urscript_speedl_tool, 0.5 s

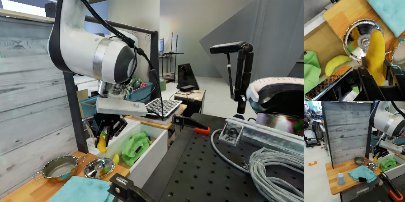R -166 285 423, -27 96 -7, -83 -27 -49, 24. Camera 373, 0 31 95, 100 0 0

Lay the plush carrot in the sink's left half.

speedl(in_tool([-0.015, -0.077, 0.017, 0.11, 0.11, -0.72]), a=5)
rq_move(255)
